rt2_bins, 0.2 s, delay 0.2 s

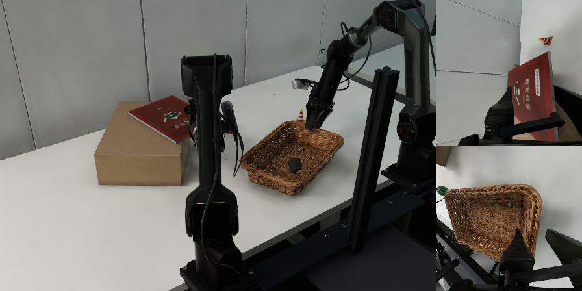R 307 -261 73, -8 42 -90, 30 -86 -42, 50. L 435 65 127, 88 -39 -28, -33 -7 -94, 79. Camera -592 705 805, 70 -48 -53, -57 -82 0

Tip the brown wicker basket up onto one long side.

0 128 128 128 128 128 128 128 129 128 141 128 128 128 55
